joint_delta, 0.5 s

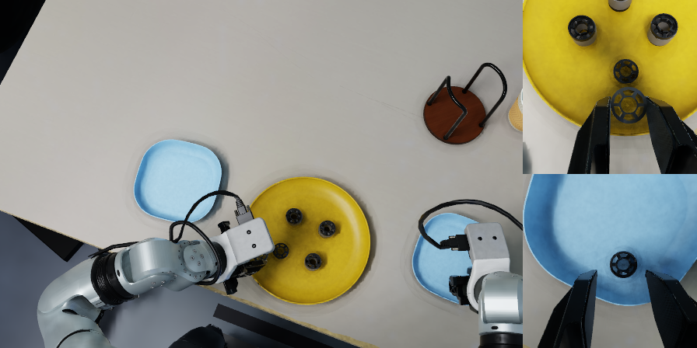R joints -70 -62 61 24 55 70 29, 328 -234 45, 21 12 -97, 45 -89 -1, 35. L joints -27 41 -22 -37 -60 78 13, 243 67 47, 44 -45 -78, -71 -70 1, 25. Camera 89 -7 1017, 27 12 -96, 41 -91 0

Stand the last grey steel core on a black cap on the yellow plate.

R498495500508496497503501 L494498498502495495500489
